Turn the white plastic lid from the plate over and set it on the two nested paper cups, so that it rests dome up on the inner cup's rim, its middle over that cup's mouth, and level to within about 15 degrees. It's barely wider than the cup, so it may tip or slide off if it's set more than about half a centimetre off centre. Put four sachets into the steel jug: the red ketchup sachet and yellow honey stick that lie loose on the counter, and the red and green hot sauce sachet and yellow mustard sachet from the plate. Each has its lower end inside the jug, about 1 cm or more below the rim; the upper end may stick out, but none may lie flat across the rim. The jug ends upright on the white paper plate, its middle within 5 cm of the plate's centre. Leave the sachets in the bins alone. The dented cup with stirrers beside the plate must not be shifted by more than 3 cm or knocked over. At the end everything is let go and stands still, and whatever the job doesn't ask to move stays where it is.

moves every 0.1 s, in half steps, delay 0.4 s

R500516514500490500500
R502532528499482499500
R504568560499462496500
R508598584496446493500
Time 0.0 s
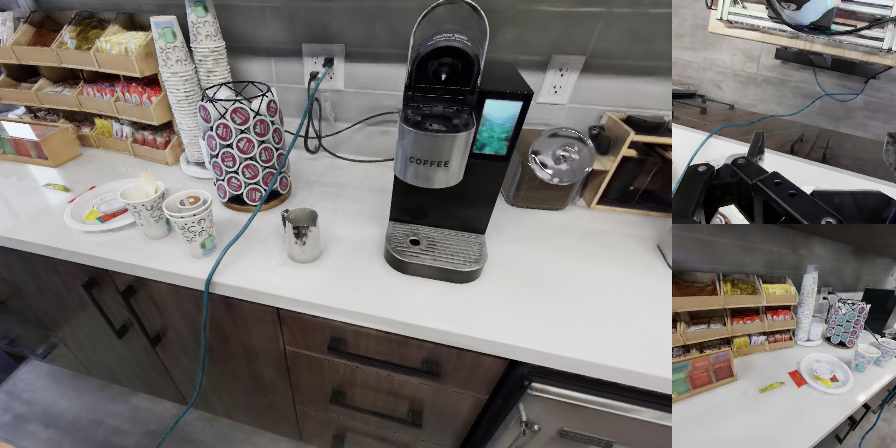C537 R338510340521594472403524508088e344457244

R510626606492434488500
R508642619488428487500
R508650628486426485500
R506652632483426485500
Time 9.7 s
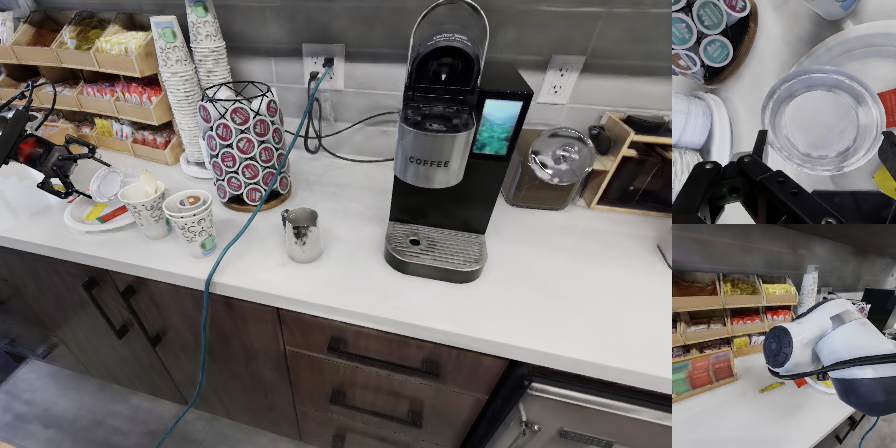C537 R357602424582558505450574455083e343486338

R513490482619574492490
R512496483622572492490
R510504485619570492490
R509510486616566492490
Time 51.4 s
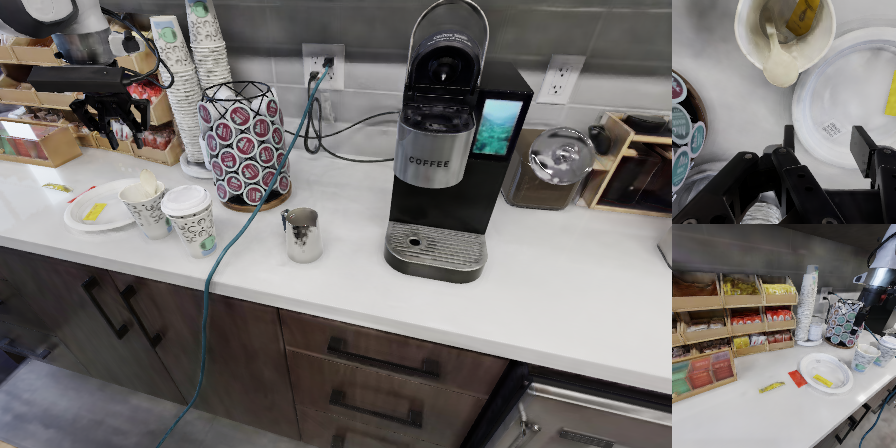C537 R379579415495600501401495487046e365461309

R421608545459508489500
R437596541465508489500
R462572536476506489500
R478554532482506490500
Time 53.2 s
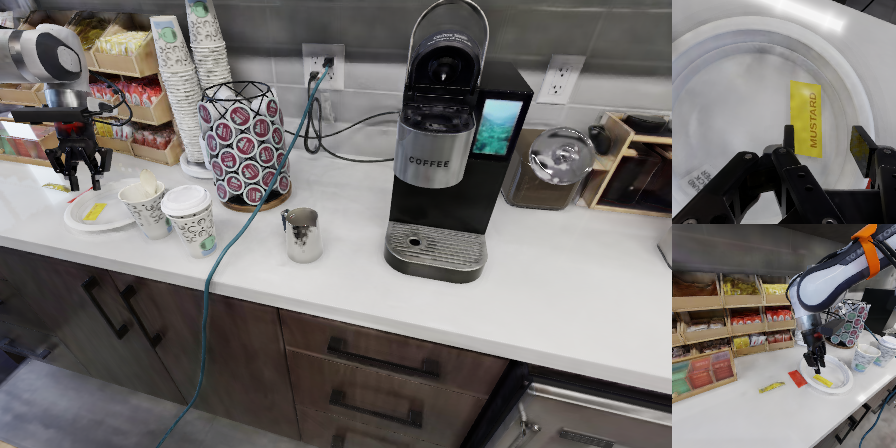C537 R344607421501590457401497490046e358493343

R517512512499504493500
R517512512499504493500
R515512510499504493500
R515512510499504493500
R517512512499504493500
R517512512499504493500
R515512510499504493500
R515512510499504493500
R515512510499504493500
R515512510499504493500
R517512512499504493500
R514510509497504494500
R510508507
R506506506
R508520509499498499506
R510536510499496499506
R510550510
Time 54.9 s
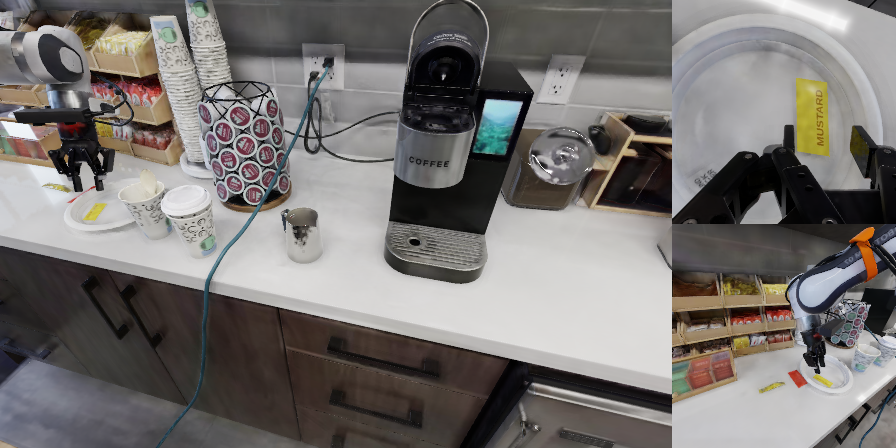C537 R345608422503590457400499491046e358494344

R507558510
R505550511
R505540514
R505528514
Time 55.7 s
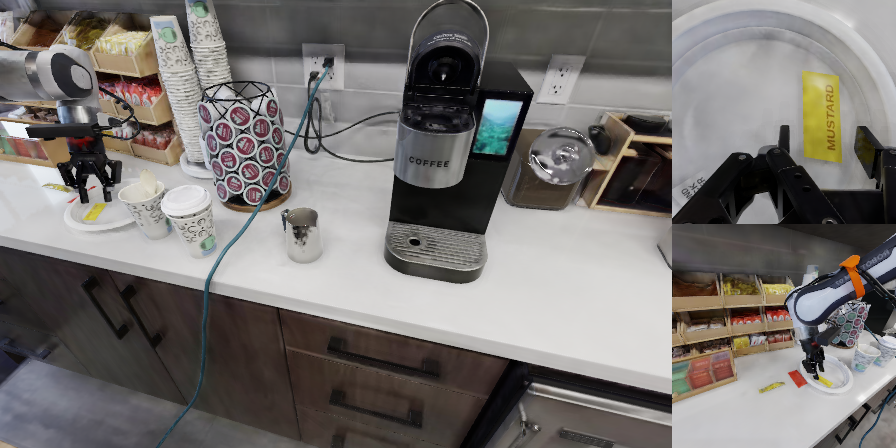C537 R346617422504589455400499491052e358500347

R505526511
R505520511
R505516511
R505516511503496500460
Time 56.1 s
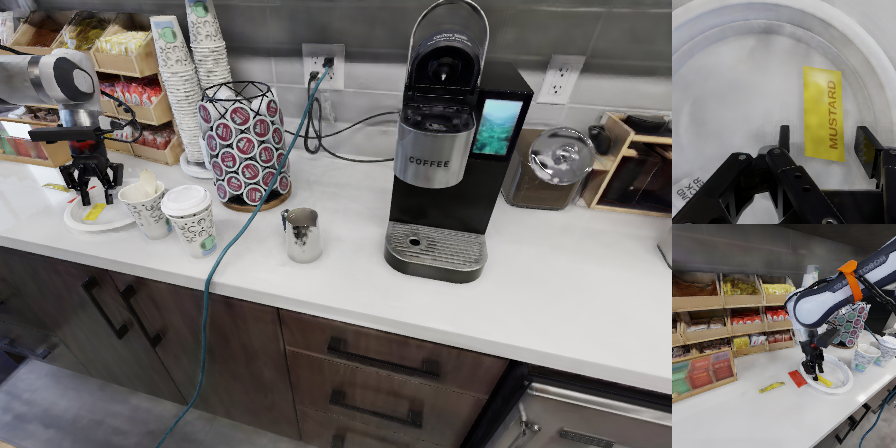C537 R346619422504589455400499491052e358501347

R505516511503496500460
R504518510503496500460
R506520506503496500462
R507522504501498499471
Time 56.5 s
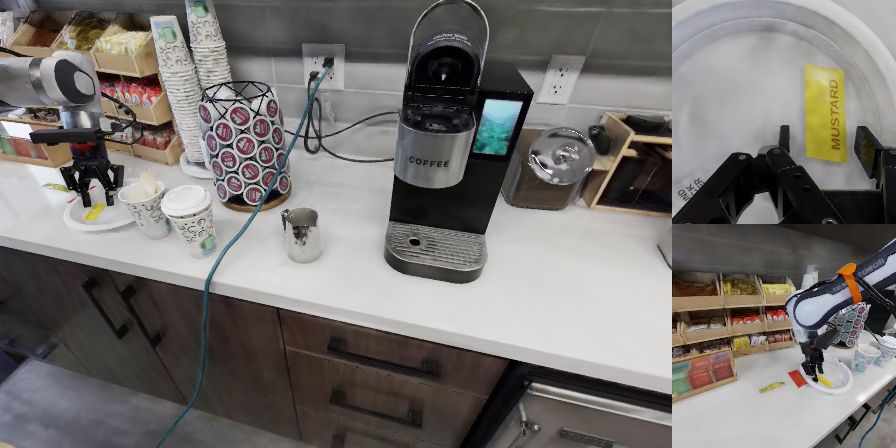C537 R346619422504589455400500490049e358502347

R507522504503498500472
R507522504503498500472
R507522504
R507522504
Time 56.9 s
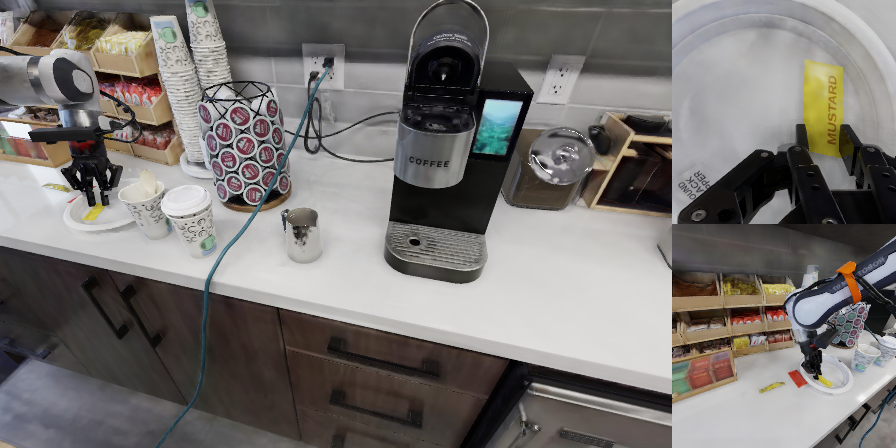C537 R345619423504590456401500490029e358501347

R508522503
R507522504
R507522504
R507522504
R507522504
R507522504
R507522504
R507522504
R507522504
R507522504
R507500504
R506480503
R511438497
R516394491
R542352474507498502490
R565324449508498503490
R584314429510498505490
R587314412508498506490
R590324401510498507490
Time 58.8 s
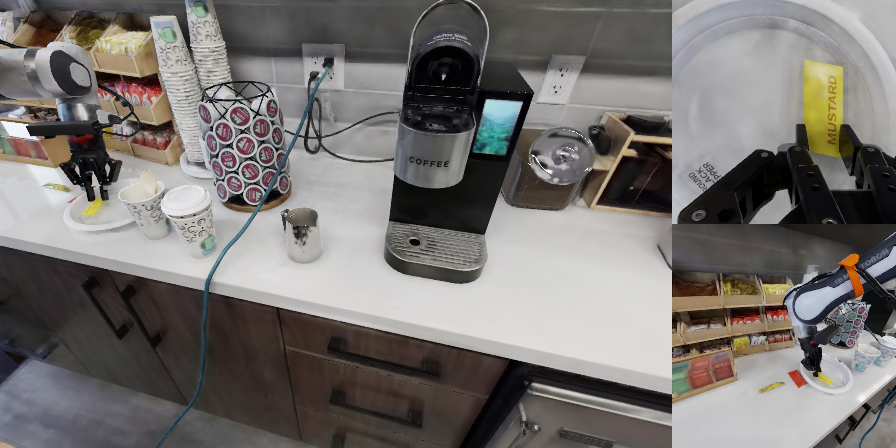C537 R348608425505591459401501489029e359494343

R590336398513498507490
R603358397520498509490
R614378397528498509490
R633408402539498512490
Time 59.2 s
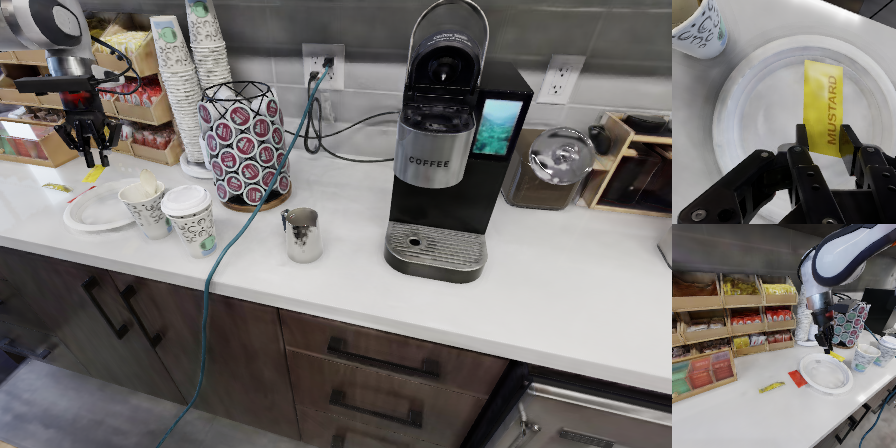C537 R363582420505594465401501488029e363477330

R646432401546498511490
R654464404552498511490
R655484405556498513490
R654506412561498511490
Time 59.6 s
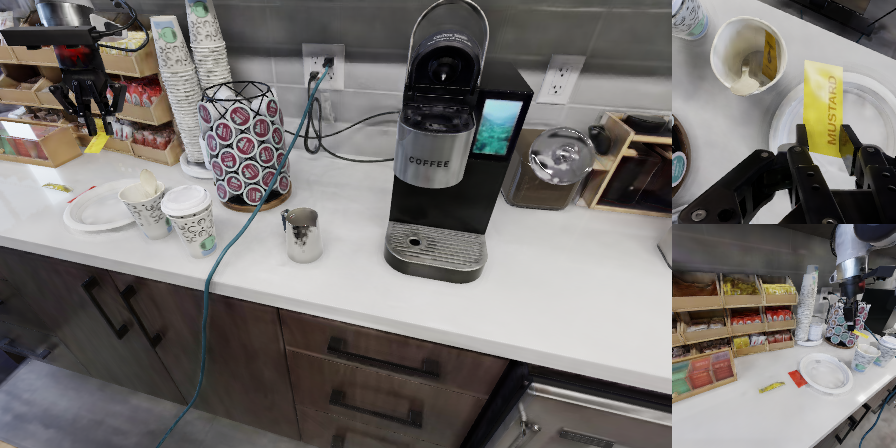C537 R383564410501598479401499487029e365463311

R654516418562498510490
R652524425561498509490
R653528432561498509490
R654530439561496506490
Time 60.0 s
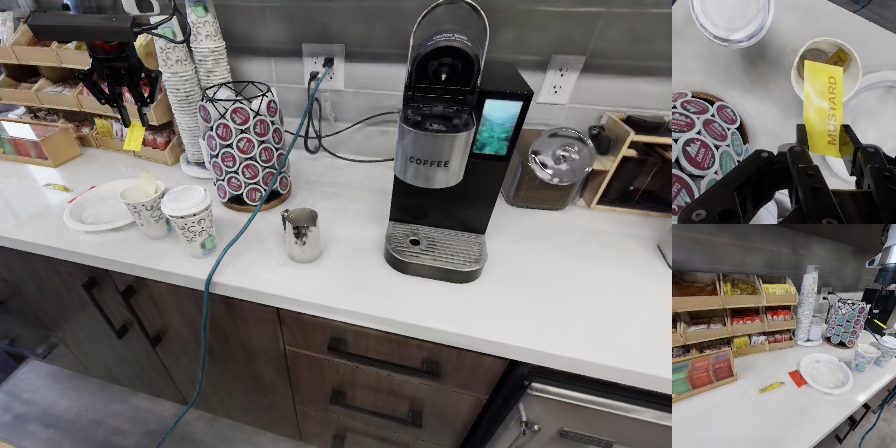C537 R407561402495600504401496486029e366456296

R658532446559496504490
R664538455558496503490
R669546463558496503490
R665548476555494503490
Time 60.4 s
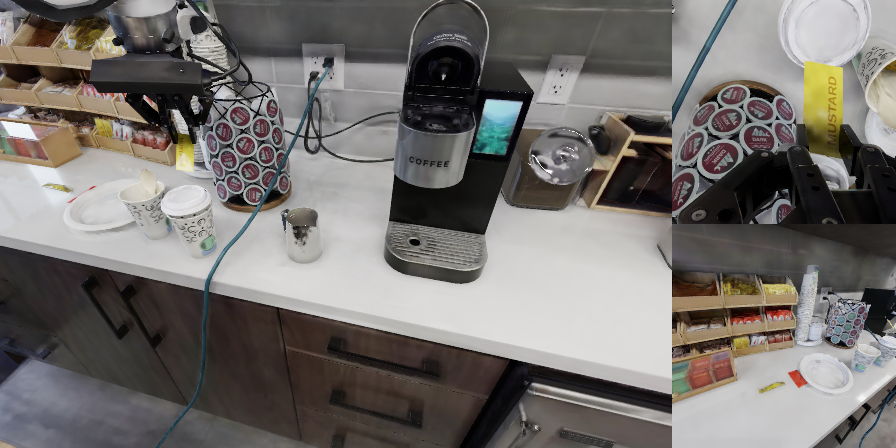C537 R432565392488593535401493484029e369454290

R660546486554494501490
R642540495548494501490
R623534502542494501490
R595524510531494501490
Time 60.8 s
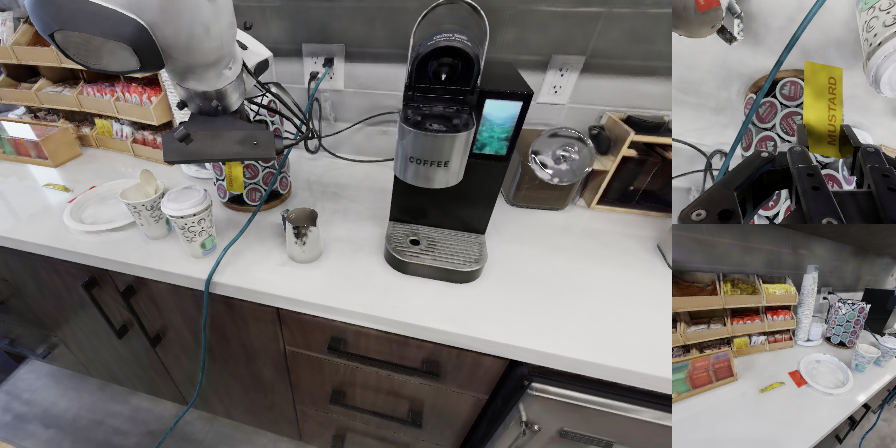C537 R456571382486578560402496482029e379458292

R572514515525494501490
R545502518518496499490
R525494518513496499490
R512488516510498499490
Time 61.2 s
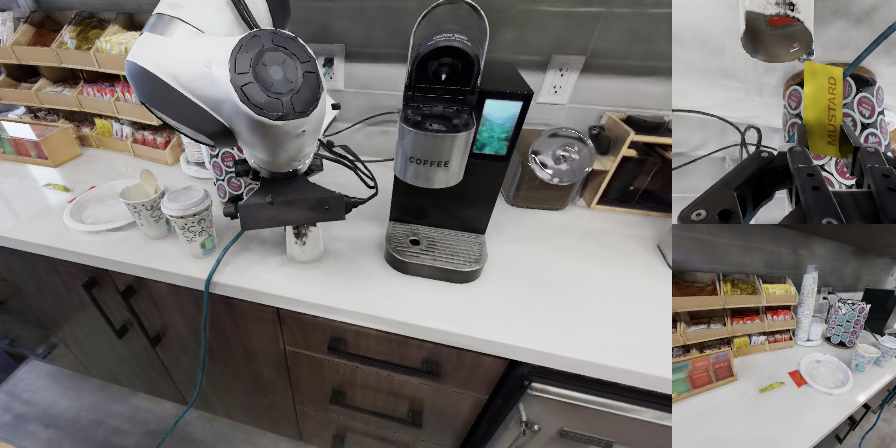C537 R474577378484565575402498480029e392465297

R507486513507498499490
R505486511507500499490
R504488510507500499490
R503488509506500500490
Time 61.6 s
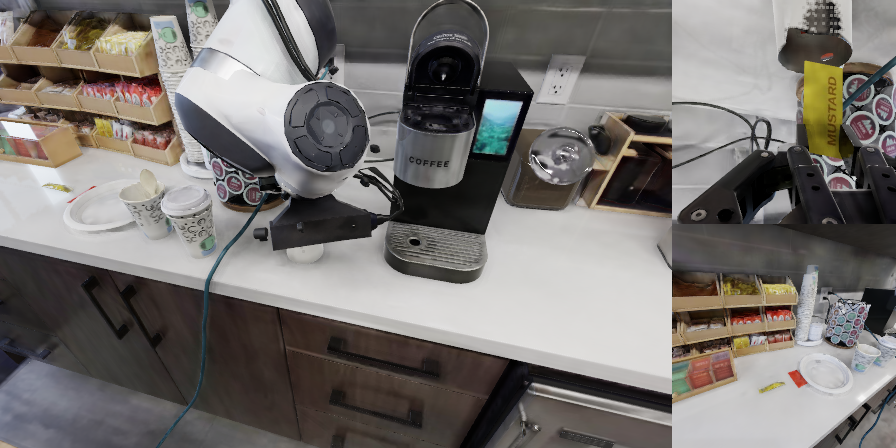C537 R479579379483561577402499479029e399469298

R503488509506500500490
R503488509506500500490
R503490509506500500490
R503490509506500500490
R503490509506500500490
R501492507506500500490
R501492507506500500490
R500494506
R501494504
R500496503
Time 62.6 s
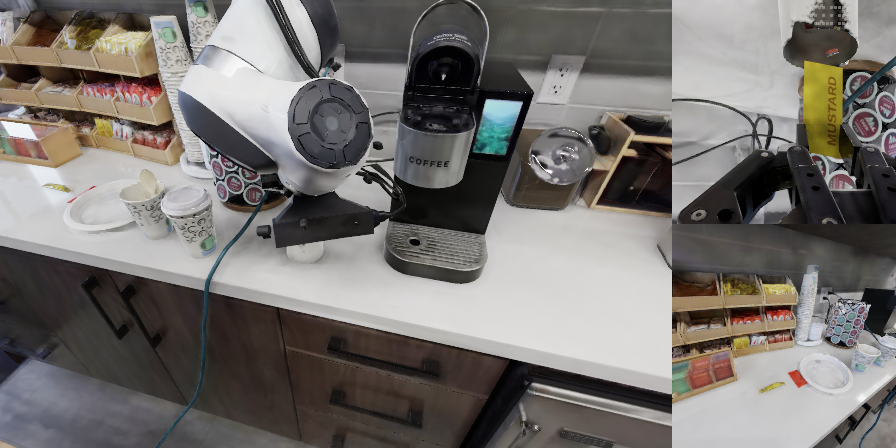C537 R480578379483561578402499479029e399469299

R500496503
R501496501
R501496501
R501496501
R501496501
R501496501
R501496501
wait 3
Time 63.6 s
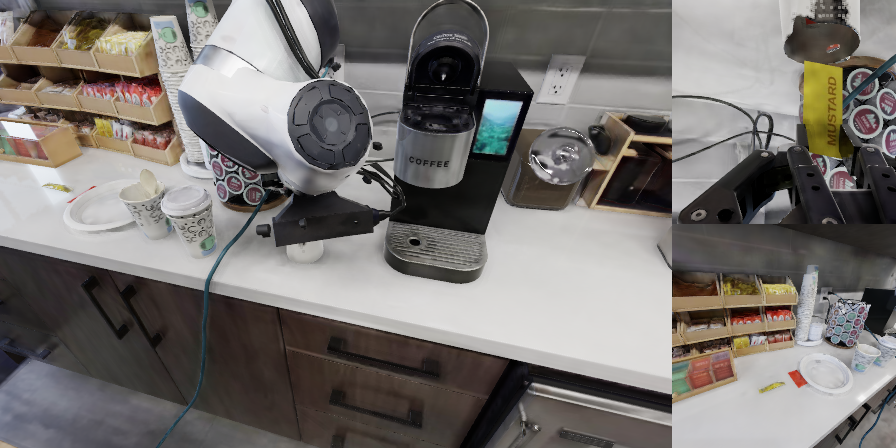C537 R480578380483560578402500479029e399469298

hold
hold
R501516504
R503530506
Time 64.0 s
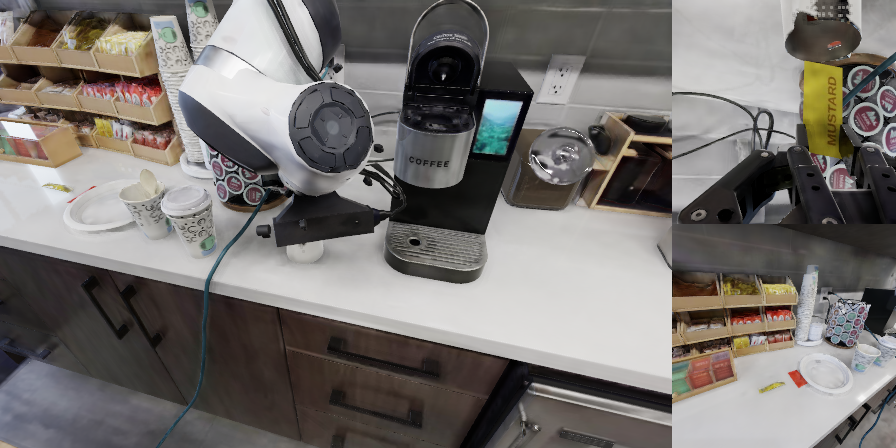C537 R480577380483559579402500479029e399469298

R504544504
R506552503
R506560497
R507564493
R507562490
R509556489
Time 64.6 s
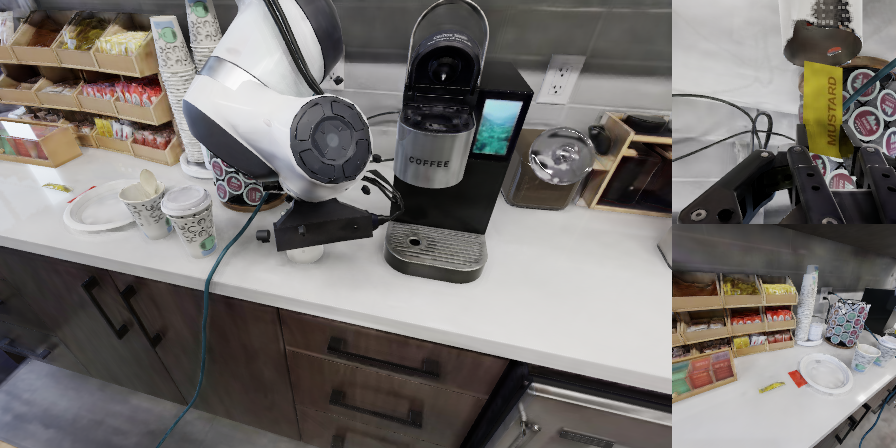C537 R479583380482558579402500478029e401472300

R509538492
R507520496
R506508500
R506500500
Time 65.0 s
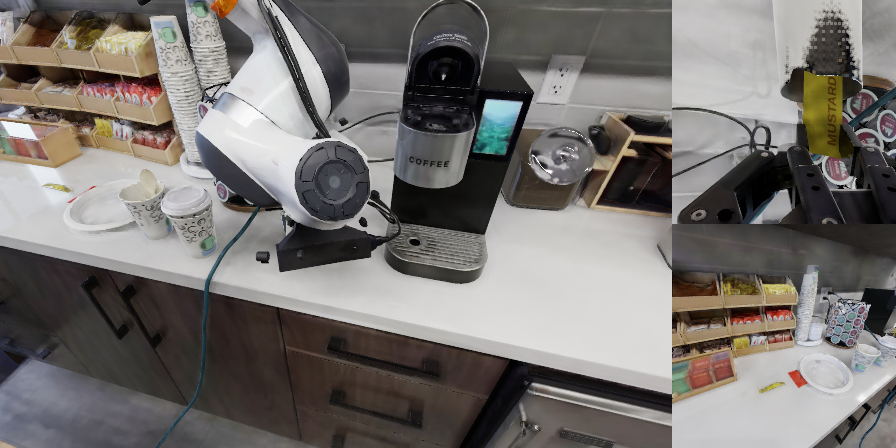C537 R479590379482558579402499478029e404474301

R504500502
R504502499
R504502499
R503504497
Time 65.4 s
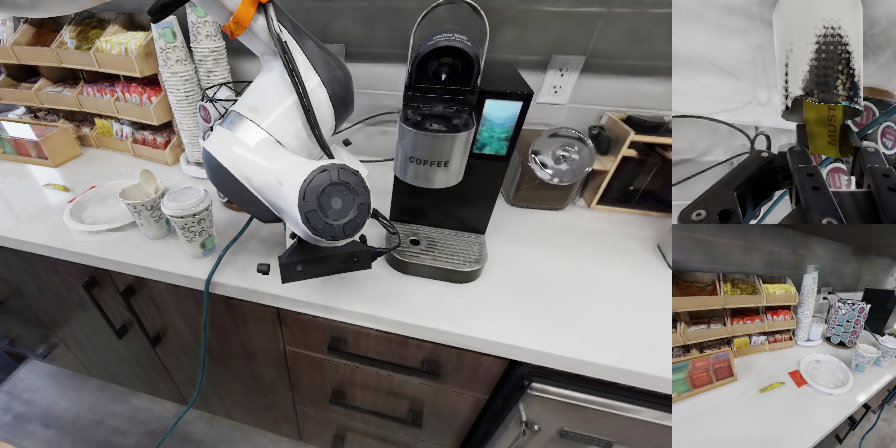C537 R480593379482558579402499478029e406476301

R503504497499500499519
R503504497499500499519
R501504499499500499519
R501504499499500499510
hold
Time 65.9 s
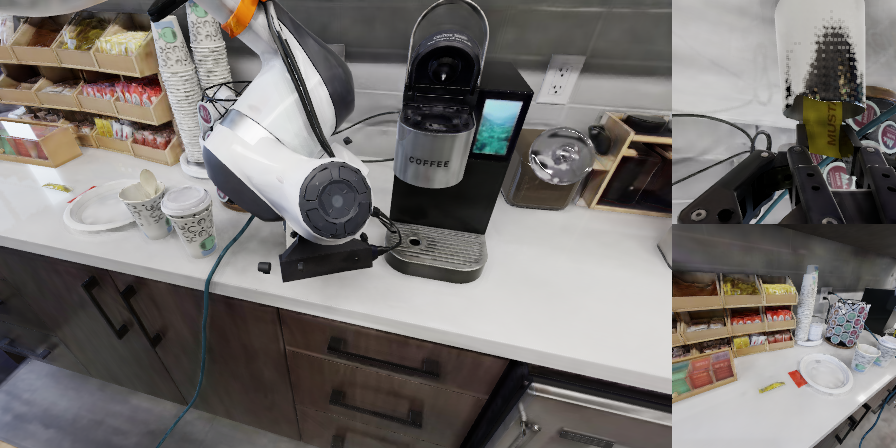C537 R480593379482558579402500478029e406476301

R501504499
R501504499
R501504499
R501504499
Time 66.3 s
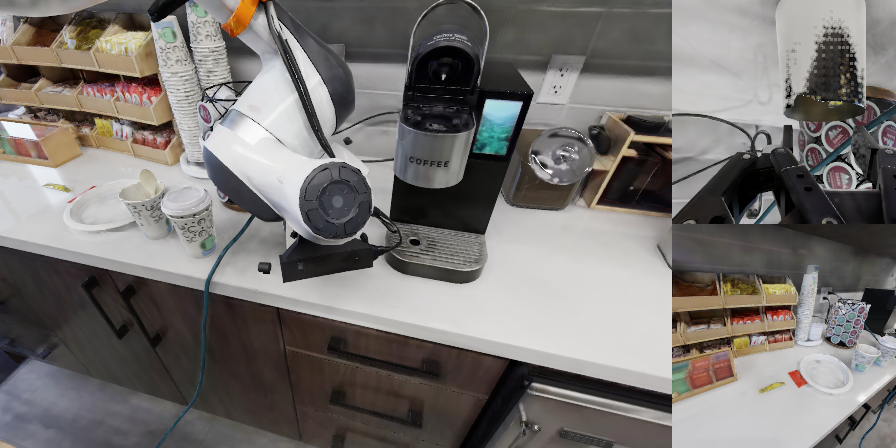C537 R480592379482558580402500478047e406476301

R501504499
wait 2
R501482499
R501464499
R500452500488496490540
R496446498475490482540
R489454500458482471538
R483466502449474463528
R480478502440468460519
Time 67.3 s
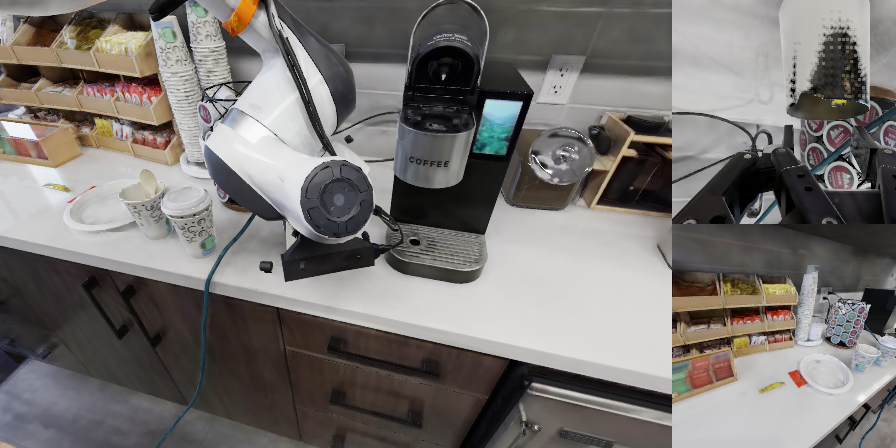C537 R482591379483560578403503477055e404475302

R483486500437464460509
R489492494436462462500
R493494490436460464500
R499496487439462470500
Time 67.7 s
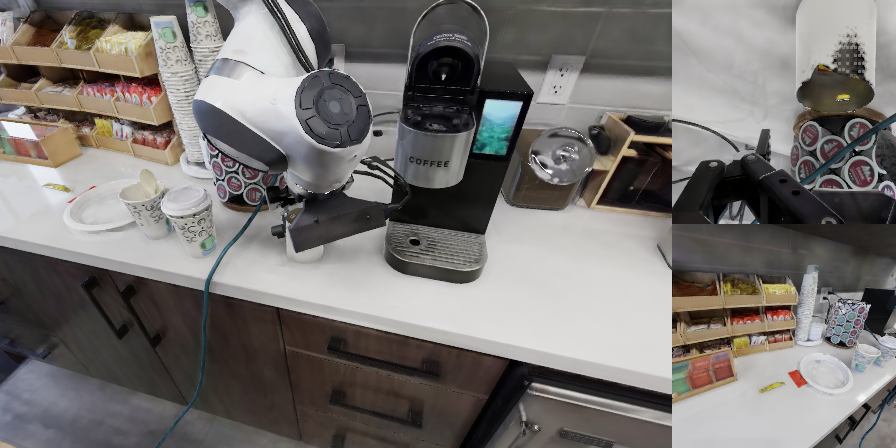C537 R481587380486577562408512463088e399472303

R502494487441464473500
R506498486450470479500
R506500486455476485500
R507502485463484491500
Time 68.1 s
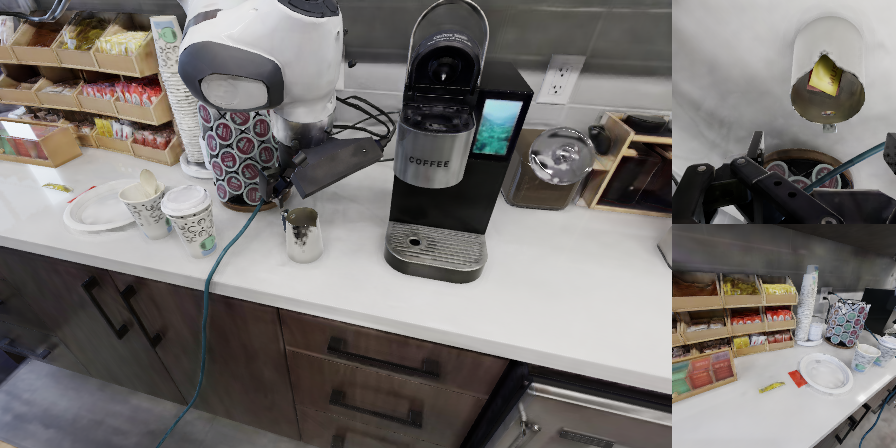C537 R479587381492595531422513439088e393470309

R509502483470490495500
R509500486480496497500
R509498486486500500500
R506496486489502500500
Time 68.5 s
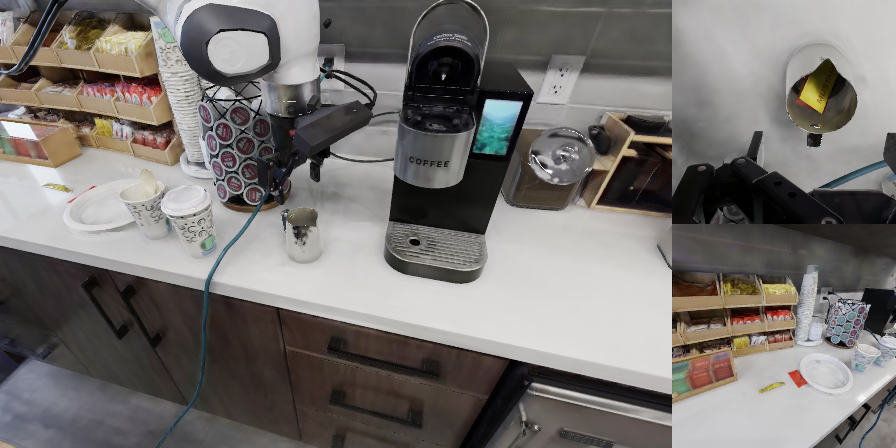C537 R478587381499600509435506424088e390472313

R503494486492504500500
R502494487492504500500
R499494487493504498500
R499496487493504498500
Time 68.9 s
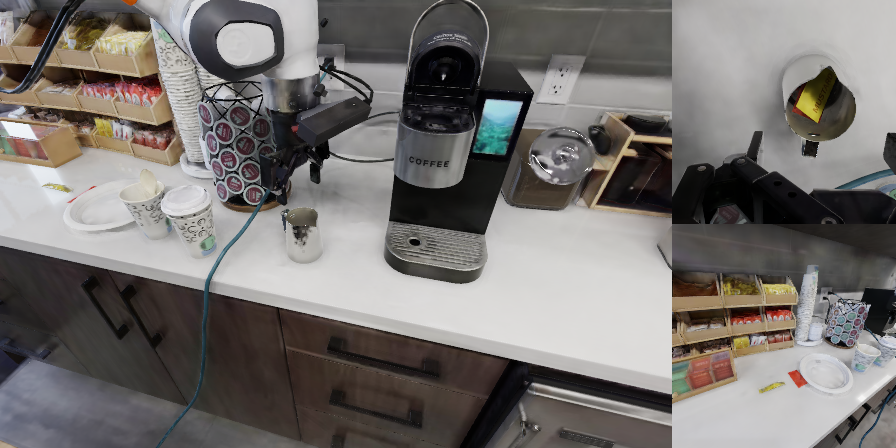C537 R479587380500600503438502422088e390473315

R499496487494504500500
R499496487494504500500
R499496487494504500500
R499496487494504500500
R499496487494504500500
R497496489494504500500
R497496494
R497496497
R499496499
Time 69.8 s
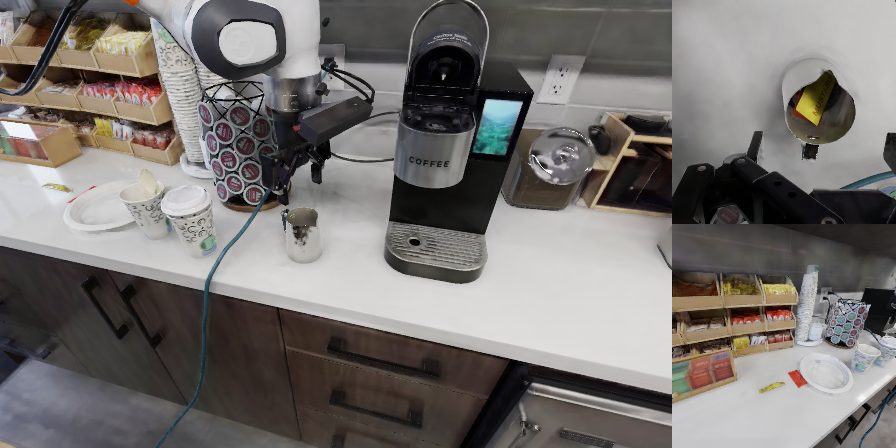C537 R480587379500600502437501422088e390473316

hold
hold
hold
hold
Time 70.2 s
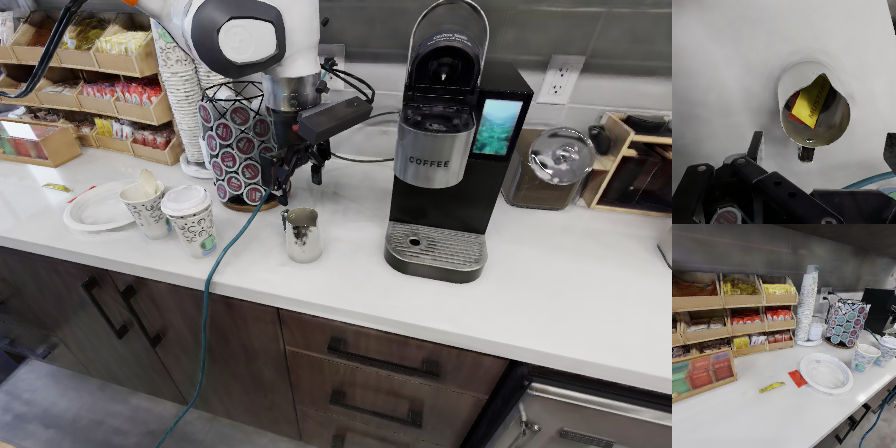C537 R480587379500600501437501423088e390473316

hold
hold
hold
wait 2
R500518500
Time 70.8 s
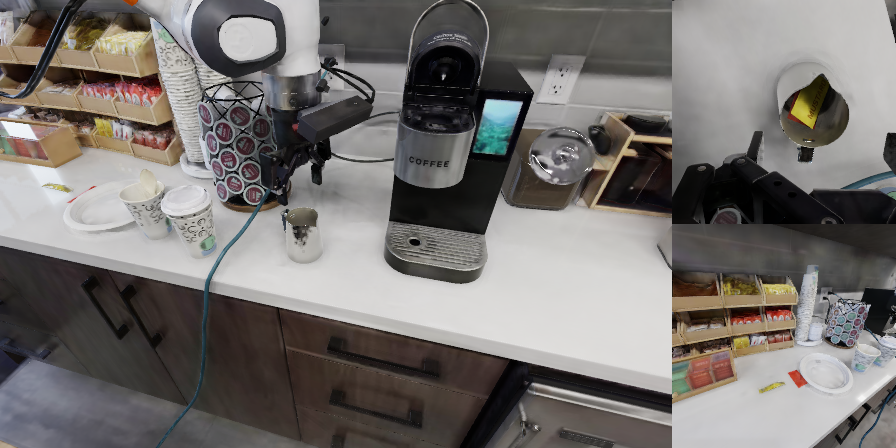C537 R480587379500600500436500423088e390474316

R501534501
R501558504
R503578506
R505586509
R504590510
R504574510
R503560509507500499500
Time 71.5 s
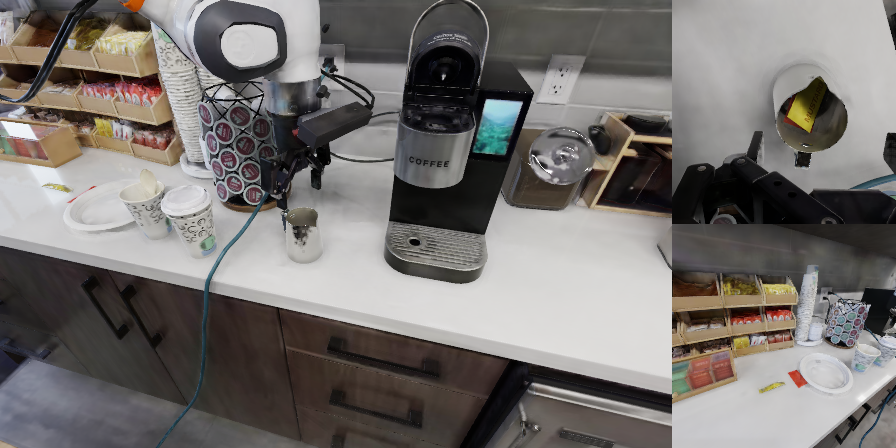C537 R479591378499600498436498423088e390475318

R504536510508500500500
R503518511508500500500
R503508511508500500460
R503504511508500500460
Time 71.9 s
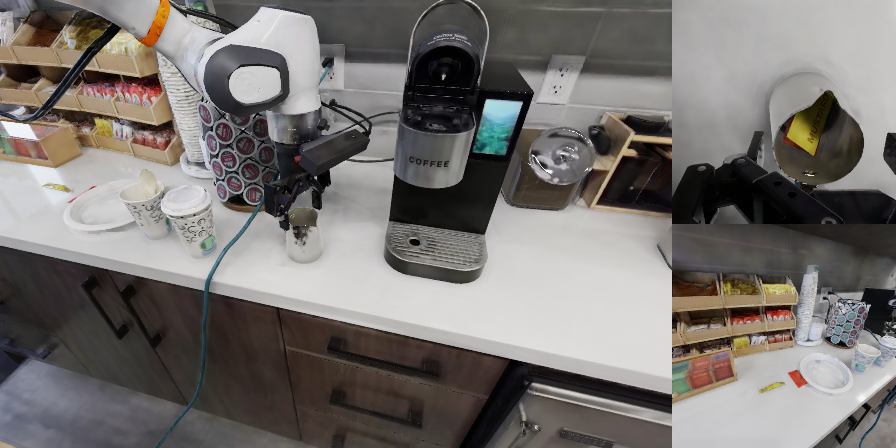C537 R479603378500600496437497423088e393480321

R503504511508500500460
R503504511508500500460
R503506511508500500460
R503506511508500500460
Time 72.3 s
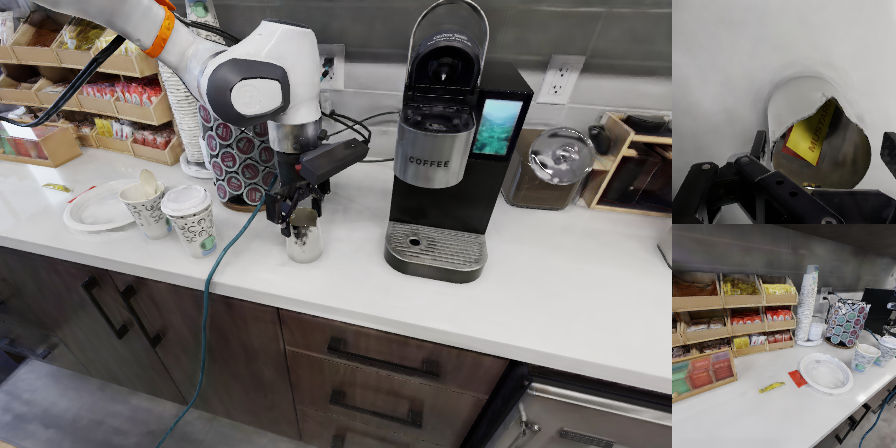C537 R479604378500600496437497423075e393481322

R501506510508500500460
R500506508507500502490
R500506508507500502490
R500506508507500502490
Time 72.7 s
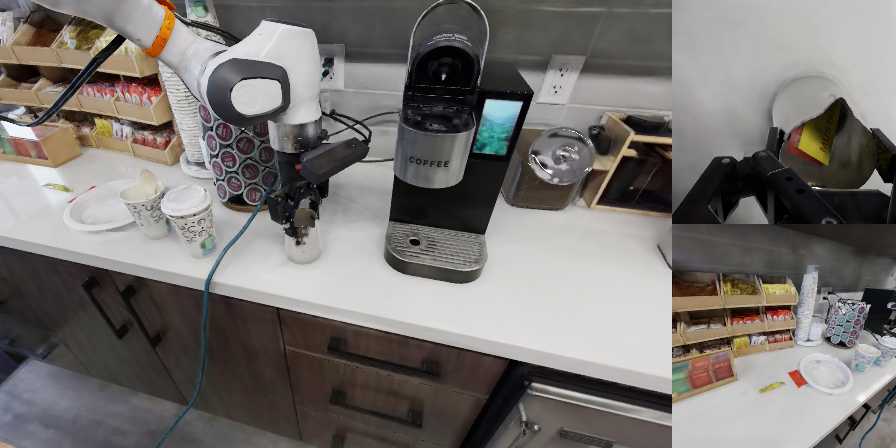C537 R480604378500600497436498423068e393481322

R500506508506498500490
R500506508506498500490
R500506508506498500490
R500506508506498500490
R500506508506498500490
R500506508506498500490
R500506506
R498506504
R498506504
R497506503
R499506501
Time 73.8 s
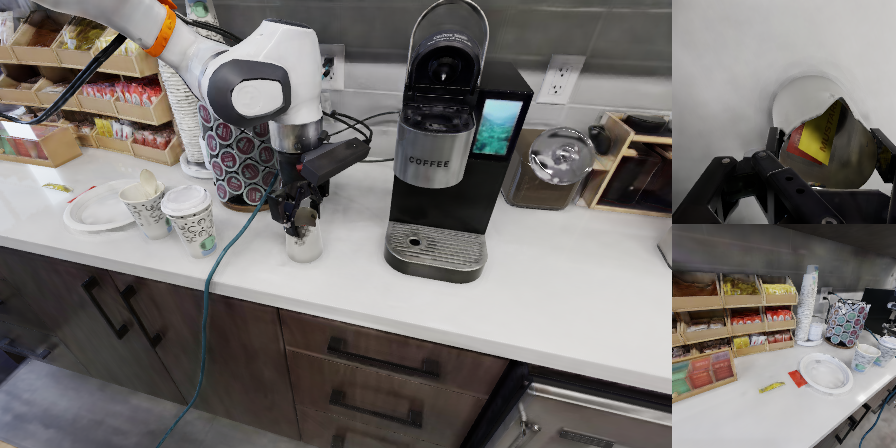C537 R480604379500600498436499423068e394481321

R499506501
R499486501
R497466503
R477428508503504500490
R459392514503508500490
R417364523501518501490
R381352525499526501490
R351354523497530503490
R338360518497530503490
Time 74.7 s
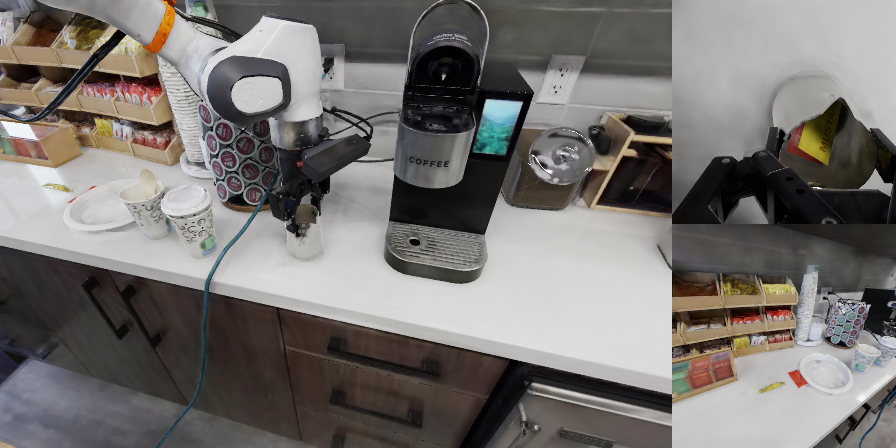C537 R480600381501600500435501424068e392478320

R336370513496530501490
R340378509496530501490
R343386509496528501490
R344390510497528500490
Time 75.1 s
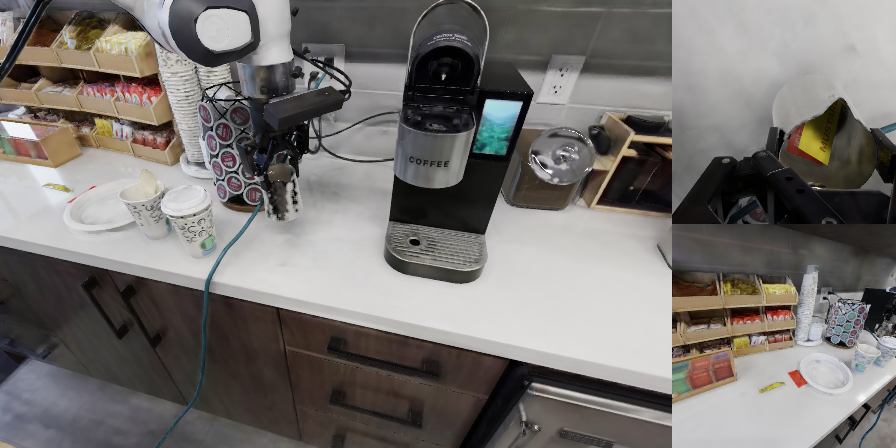C537 R463580391500600502426501432068e382469314

R344394513497526500490
R345396514496526498490
R344400516496524498490
R347404519496524498490
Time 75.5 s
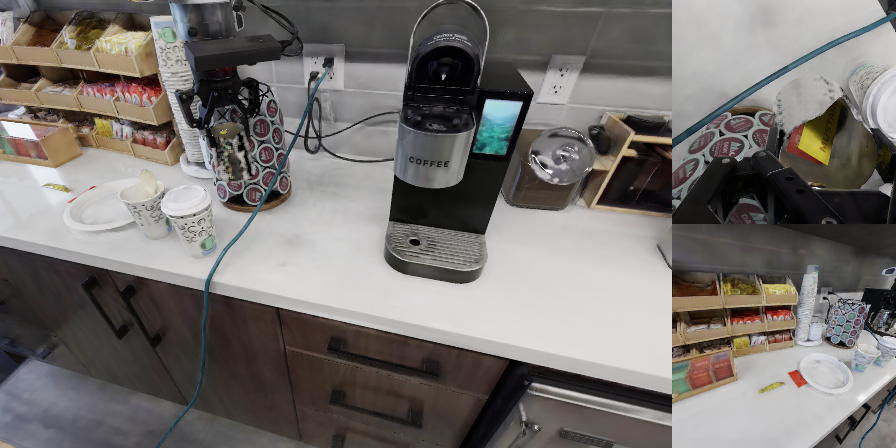C537 R437561399499600502417500444068e371460304

R344422521496526498490
R344438527496528498490
R345478531496532496490
R349510536496534496490
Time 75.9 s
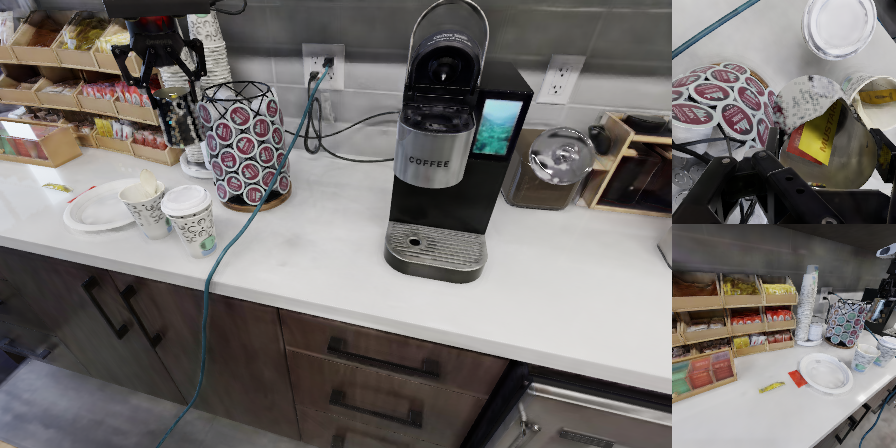C537 R416548405499600502412500452068e366456298

R366562533493536496490
R385600529496536496490
R412640529497534494490
R429662524497532494490
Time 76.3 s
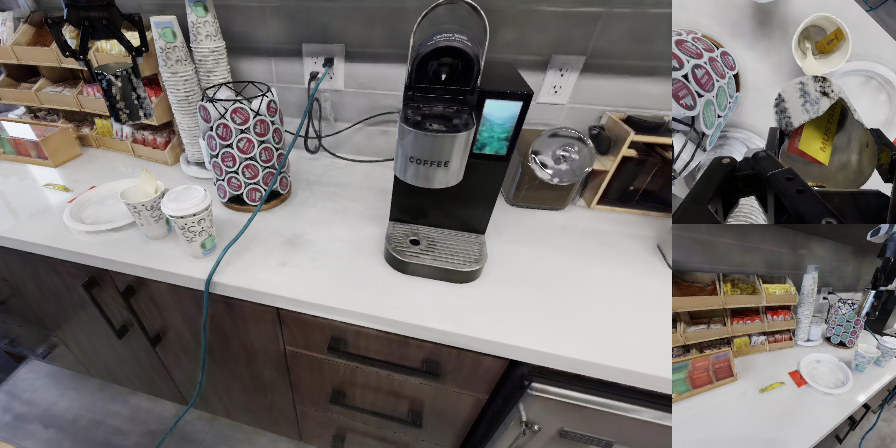C537 R386543412498600502406498467068e361455297

R439670520497530494490
R441670520499528496490
R444658520499526496490
R446646518499526496490
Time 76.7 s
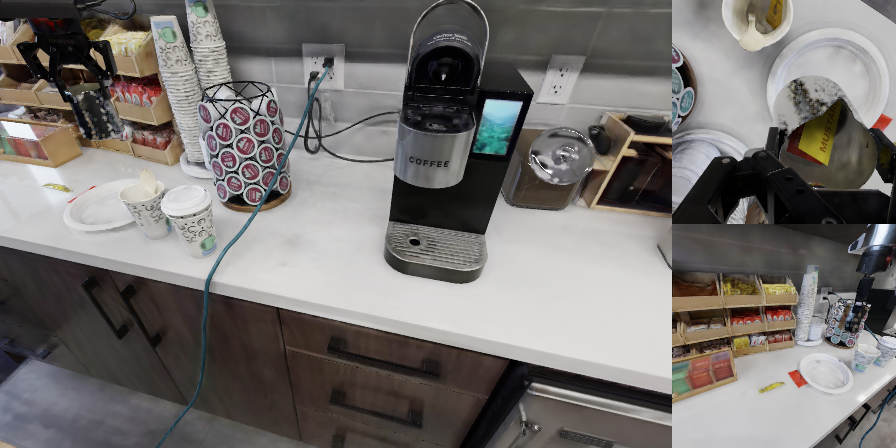C537 R371559417498600501402498480068e358457303

R461624515499520496490
R476608512502514496490
R493578507502508496490
R503556503500506497490
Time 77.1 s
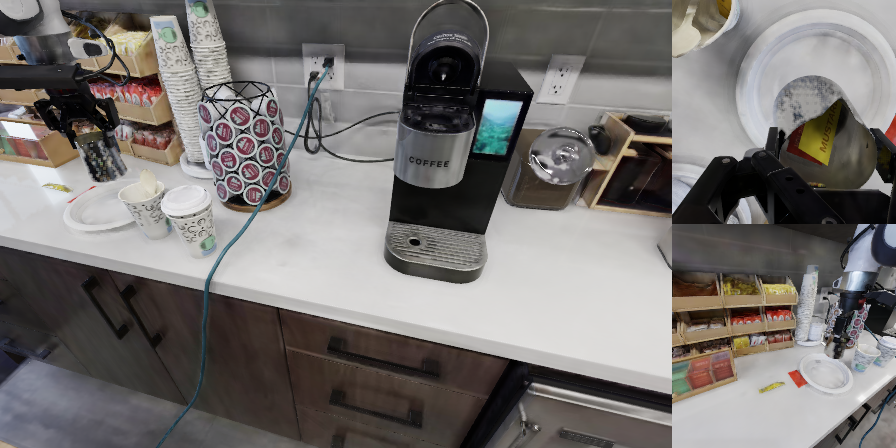C537 R360587420498600500400498494068e356464315

R506536500
R504522502
R504516502
R504516502
